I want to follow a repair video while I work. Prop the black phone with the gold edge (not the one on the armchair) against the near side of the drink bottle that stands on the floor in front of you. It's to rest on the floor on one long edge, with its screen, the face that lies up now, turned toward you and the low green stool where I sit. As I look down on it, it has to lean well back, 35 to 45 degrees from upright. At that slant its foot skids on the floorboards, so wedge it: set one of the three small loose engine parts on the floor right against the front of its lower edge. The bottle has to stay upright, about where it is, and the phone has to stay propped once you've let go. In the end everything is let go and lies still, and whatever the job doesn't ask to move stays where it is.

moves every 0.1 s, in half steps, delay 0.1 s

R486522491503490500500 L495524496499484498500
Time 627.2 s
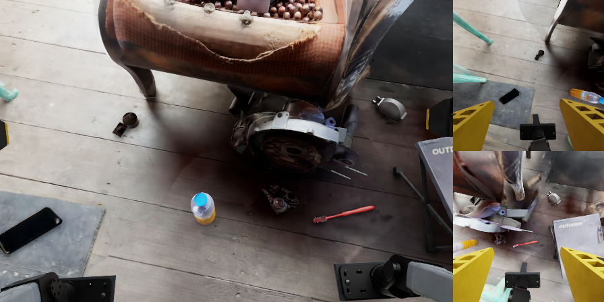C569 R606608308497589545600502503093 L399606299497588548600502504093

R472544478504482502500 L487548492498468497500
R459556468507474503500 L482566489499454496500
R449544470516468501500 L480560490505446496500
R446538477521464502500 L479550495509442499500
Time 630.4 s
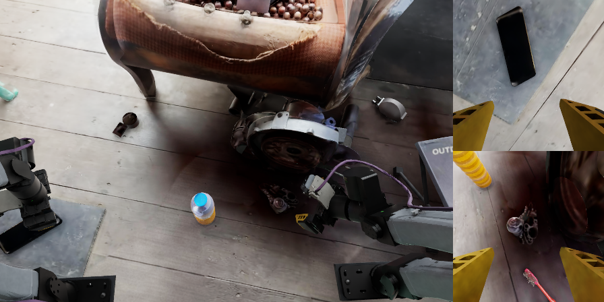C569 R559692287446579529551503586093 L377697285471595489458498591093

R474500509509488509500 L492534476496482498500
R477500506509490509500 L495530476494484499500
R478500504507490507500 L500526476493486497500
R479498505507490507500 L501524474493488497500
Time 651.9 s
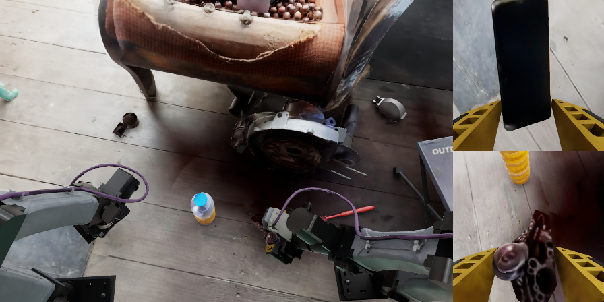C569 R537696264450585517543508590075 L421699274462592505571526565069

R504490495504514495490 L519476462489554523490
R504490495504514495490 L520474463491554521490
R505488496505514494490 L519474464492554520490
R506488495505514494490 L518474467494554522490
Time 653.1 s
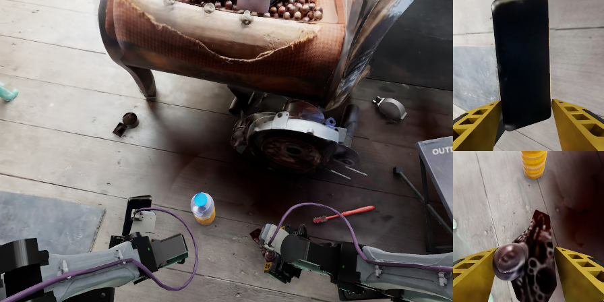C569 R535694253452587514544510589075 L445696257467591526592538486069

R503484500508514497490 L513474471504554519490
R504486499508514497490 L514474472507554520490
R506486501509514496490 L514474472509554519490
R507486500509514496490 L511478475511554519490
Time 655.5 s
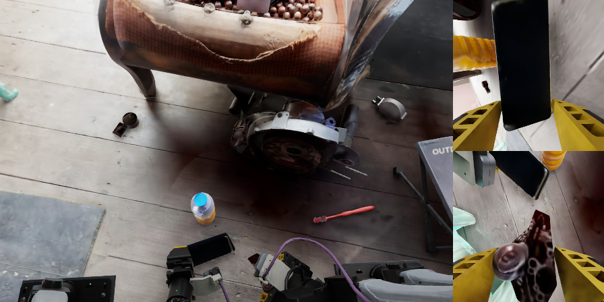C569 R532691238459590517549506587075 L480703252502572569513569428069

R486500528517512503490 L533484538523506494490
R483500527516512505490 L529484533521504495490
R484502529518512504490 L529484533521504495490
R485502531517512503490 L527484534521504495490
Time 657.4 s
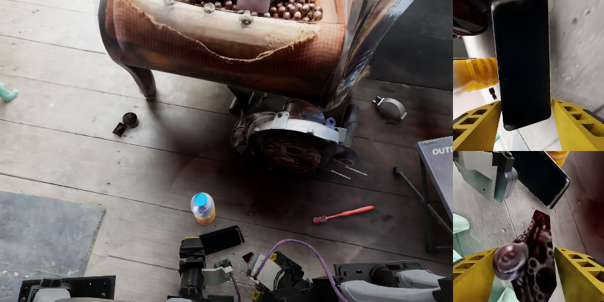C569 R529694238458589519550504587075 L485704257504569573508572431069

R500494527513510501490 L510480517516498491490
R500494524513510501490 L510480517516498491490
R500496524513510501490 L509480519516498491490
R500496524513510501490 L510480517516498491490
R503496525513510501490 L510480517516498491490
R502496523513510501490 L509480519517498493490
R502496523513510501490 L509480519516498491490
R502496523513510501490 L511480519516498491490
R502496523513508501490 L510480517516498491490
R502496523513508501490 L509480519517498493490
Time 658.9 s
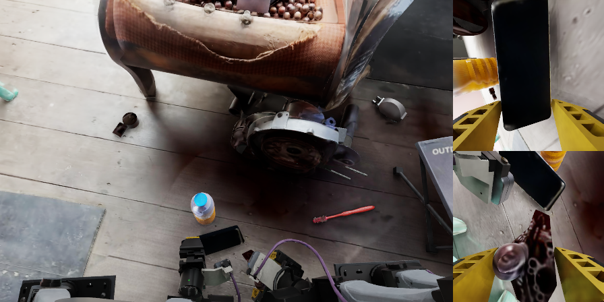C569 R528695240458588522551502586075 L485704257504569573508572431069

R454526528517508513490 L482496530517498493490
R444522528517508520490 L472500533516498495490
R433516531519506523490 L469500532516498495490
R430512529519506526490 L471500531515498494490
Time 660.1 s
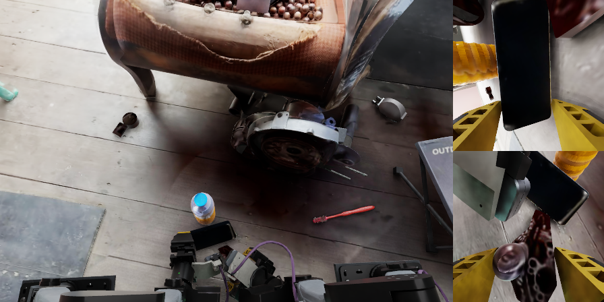C569 R511707243447579530552502586075 L480709261506568573511572432069

R487502529513506508490 L486492522516498498490
R490502527512506506490 L484494522514498499490
R494502526511506505490 L485498521514498499490
R496504525510504503490 L485500521513498501490
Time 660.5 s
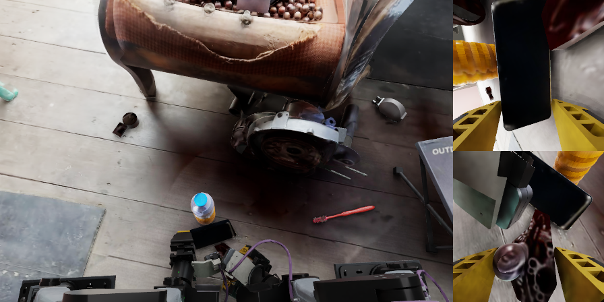C569 R509707244445577532552502585075 L479709262506567574512573433069

R499506526508504501490 L487502519513498501490
R499504523508504501490 L487500517511500502490
R500504517507504500490 L488498514510500503490
R502502513506502498490 L487496512510500503490
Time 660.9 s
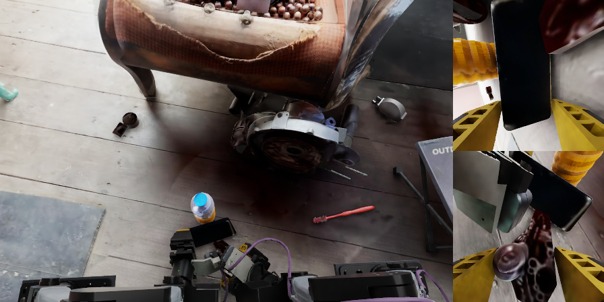C569 R509708246444576533553502585075 L479710263506566575514574434069

R502502513506502498490 L485496511508500504490
R504502512506502498490 L485496511508500504490
R504504512506502498490 L485496511508500504490
R504502512506502498490 L485496511508500504490
R504502512506502498490 L485496511508500504490
R504504512506502498490 L485496511508500504490
R504502512506502498490 L488496511507500503490
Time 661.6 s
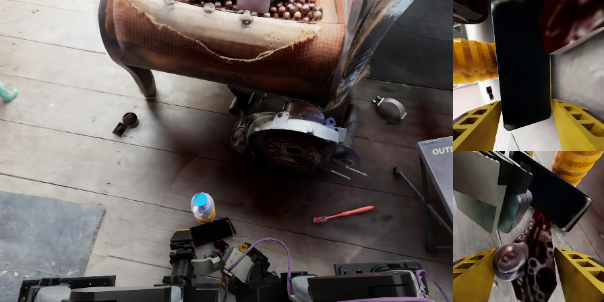C569 R508708246444576533553502585075 L479710263507565576513575435069

R507502513506504498490 L489496508507500503490
R507502513506504498490 L490496507506498501490
R507504513506504498490 L490496507
R507502513506504498490 L490496507
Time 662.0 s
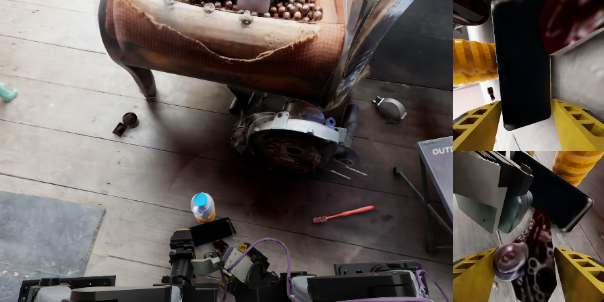C569 R508708246444576533553502585075 L479710263507565576512575435069

R507502513506504498490 L490496507
R507502513506504498490 L490496507
R507502513506504498490 L490496507
R507502513506504498490 L492496506
R508502511506504498490 L492498506
R508502511 L495498504
R507502510 L497498502
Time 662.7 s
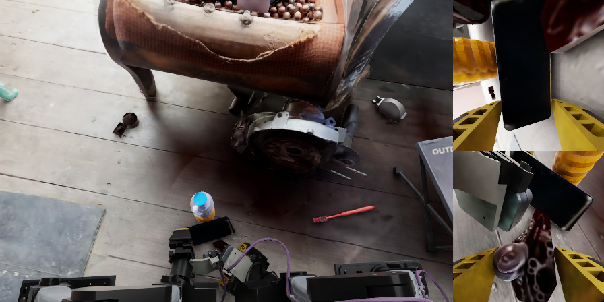C569 R508708246444576534553501585075 L478710264506564577512576436069

R507502510 L497498502
R506502508 L497498502
R506502508 L497498502
R506502508 L497498502
R505502511502502499507 L496498505503498500507
R505500514 L496498505
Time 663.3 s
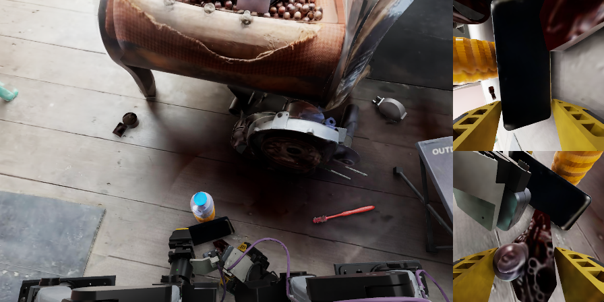C569 R508708247445576535554501584075 L478710264506563577512576436069

R503500515 L496498505
R503500510
R502500503
hold
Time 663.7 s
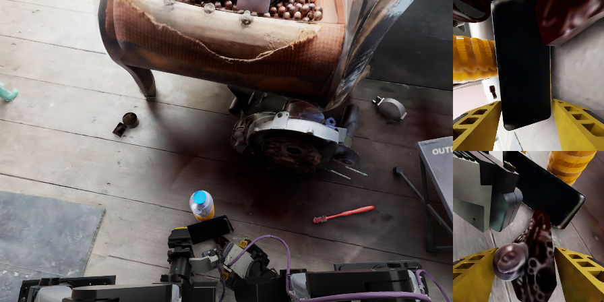C569 R509708249445576536555500584075 L477710265505563578512577437069

hold
hold
L503498500499500498514
L503496500499500498510
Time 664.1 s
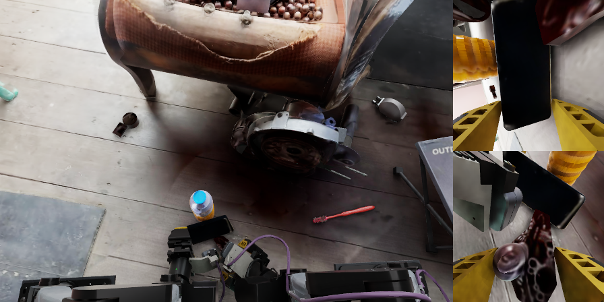C569 R509708249445576536554500584075 L477709265505562579512578438073

L501496492496500498506
L498502480492502499500
L496500474492502499500
L495496469492502499500
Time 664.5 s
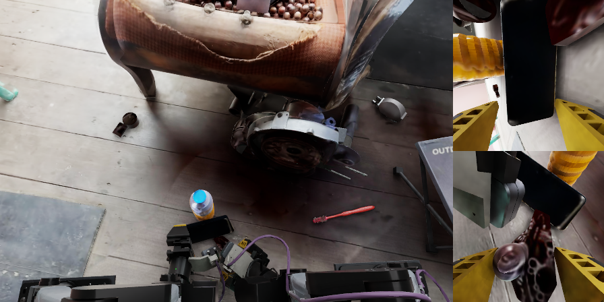C569 R509708249445576536554500584075 L477708266505560580514579440080

L489476458480504492500
L487454448469506485500
L497444448460508475500
L508454450450508469500
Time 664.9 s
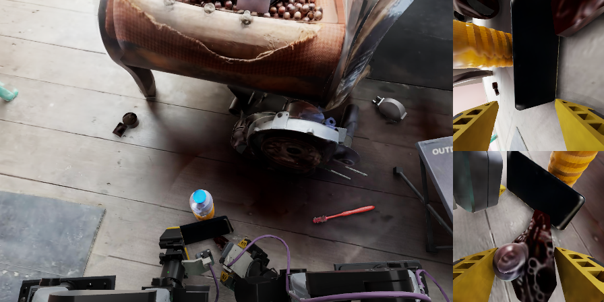C569 R509708249445576536554500584075 L473700262510565576520573435080

L516472451447510467500
L519484454444512467500
L524488458444514467500
L537484459442516461500
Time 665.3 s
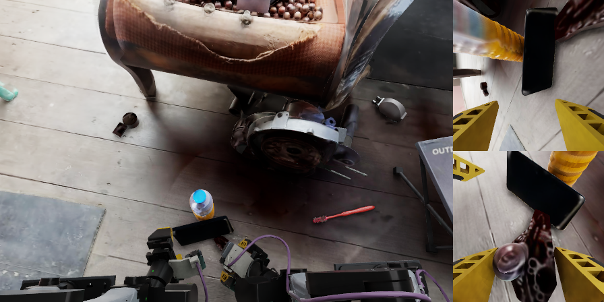C569 R509708249445576535554500584075 L470697260517575564527558423080

L547482456444520457500
L552478455444522454500
L553476454446524453500
L555472453445524451500
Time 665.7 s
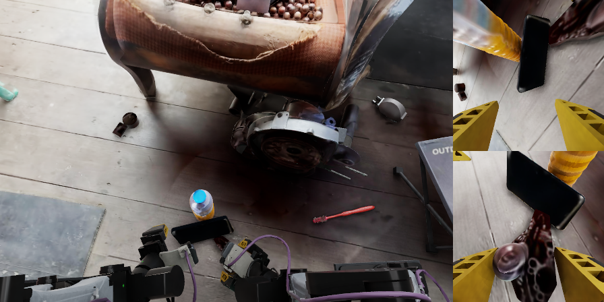C569 R509708249445576535554500584075 L469695258529583547535536413080

L559466452445526448500
L561462451446526446500
L560464454460526455500
L558468458473526463500
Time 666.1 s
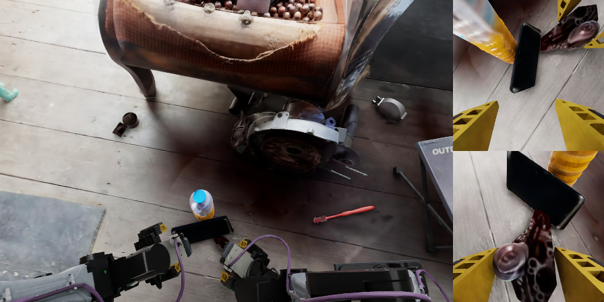C569 R509708249445576535554500584075 L470694257542586529539512409080

L556468462483526470500
L550470471488522474500
L546470474491518477500
L545470477491516477500
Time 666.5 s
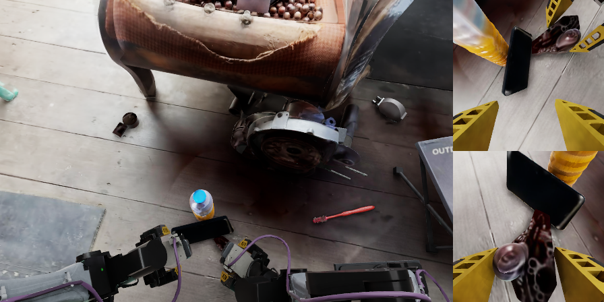C569 R509708249445576535554500584075 L472694255546585524536507407080

L544470478494516477500
L544470478494516477500
L544470478494516477500
L544470478494516477500
L544470478494516477500
L538474480493514480500
L529482482492512486500
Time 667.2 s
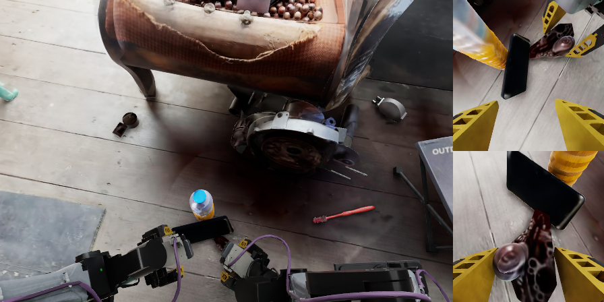C569 R509708249445576535554500584075 L475691254552583523534505406080

L518490484493510490500
L512494486494508495500
L512494489495508496500
L511496487495506496500
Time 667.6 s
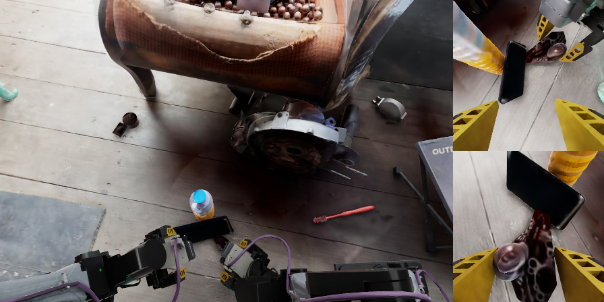C569 R509708249445576535554500584075 L476691254554582521533503405080

L510496490495506496500
L510496490496506495500
L510496490496506495500
L510496490495506496500
L507498490495506496500
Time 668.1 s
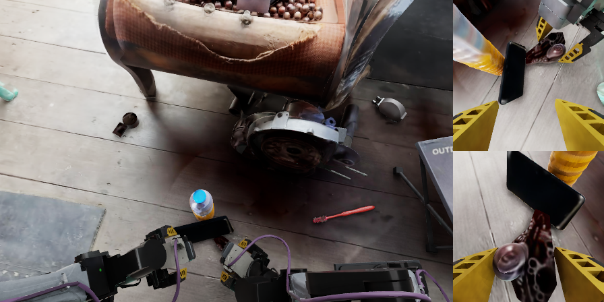C569 R509708249445576535554500584075 L476690254554581521532503405080

L507498490496506498500
L506498488496506498500
L507498490496504498500
R500500500500500500518 L506498491496504498500
R501500502500500500518 L506498491496504498500
R501500502502500499511 L506498491496504498500
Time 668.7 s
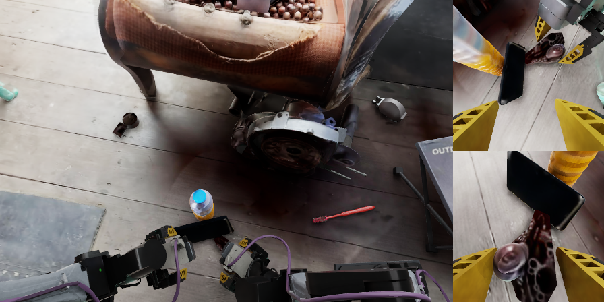C569 R508708249445575535554500584092 L476690254554581521532503405080

L506498491496504498500
R504490499 L506498491496504498500
R506478498 L506498491496504498500
R512452496 L505498494
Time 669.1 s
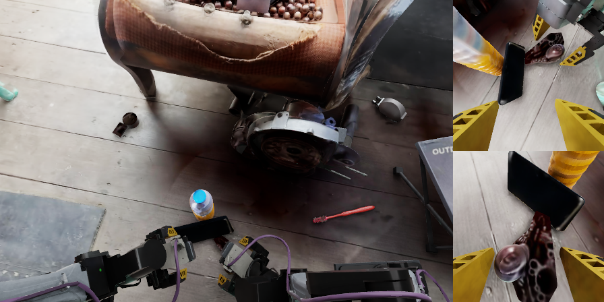C569 R507706249443574535554501584092 L476690253555581520531502405080

R523438494501500494500 L505498494
R541416488502500489500 L505498496
R553404484501500484500 L503498498
R554444486502500479500 L503498498
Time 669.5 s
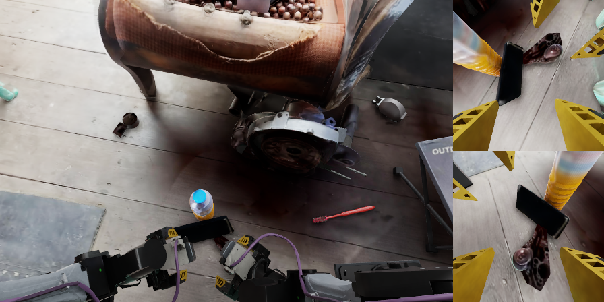C569 R506688247437570534553507584092 L477690253555581519531501405080

R551492492504502475500
R553540501505504469500 L503498498
R544544503504502472500
R534534503505502479500
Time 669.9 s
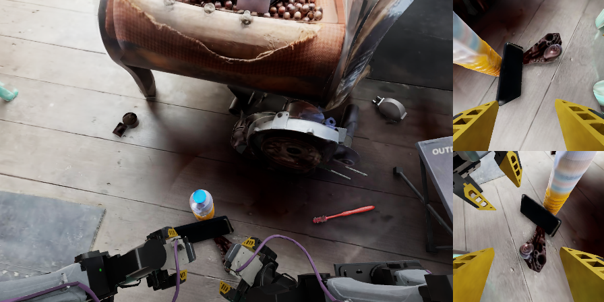C569 R509683246439571534553506584092 L477690253555581519531501405080

R530530500504502482500
R528530502504502482500
R528528502504502482500
R528528502504500482500
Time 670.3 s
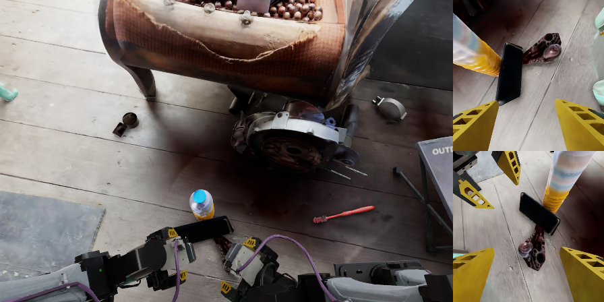C569 R509684246439572534554505584092 L477690252555581519530501405080

R527528500504500482500
R526528501505500484500
R526528501505502484500
R526526501505502484500
R526526501505502484500
R526528501505500484500
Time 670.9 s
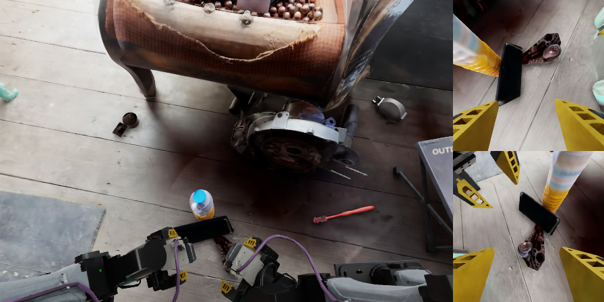C569 R509684247440572534554505584092 L477690252555581519530501405080

R526528501503500483500
R524528500503500483500
R524528500503500483500
R524528500503500483500
R524528500503500483500
R524528500503500483500
R524526500504500485500
R523524501504500485500
R517520500503500488500
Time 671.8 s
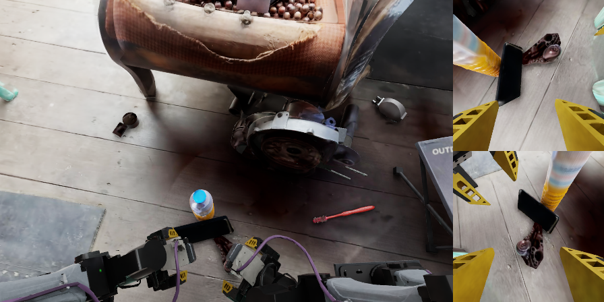C569 R511685247442574535554503584092 L477690252556581519530501405080

R514516499503502490500
R513514501503502493500
R510512500503500493500
R510512503503500493500
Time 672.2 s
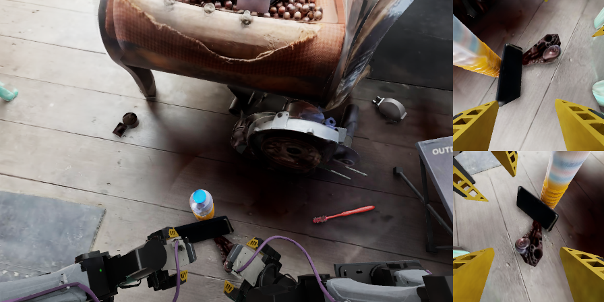C569 R512686246443575535554502584092 L477690252556581519530501405080

R510512503503500493500
R508512501503502493500
R510512503503502493500
R508512501503502493500
R508510501504500495500
R508510501504500495500
R508510501504500495500
R508510501504502495500
R508510501504502495500
R507510503
R507508503
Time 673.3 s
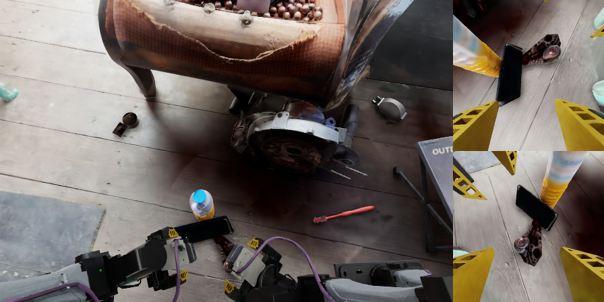C569 R512686246444575535554501584092 L477690252556581519530501405080

done
